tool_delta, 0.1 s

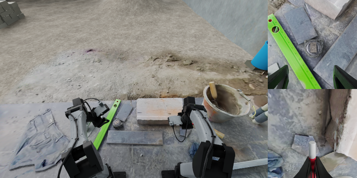R 305 746 327, 5 99 12, -4 -12 99, 8. L -201 683 352, 50 78 37, 61 -2 -79, 64. Camera 868, -1 75 66, 100 2 0

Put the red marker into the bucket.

R454538476495490522492 L500500500500500500501
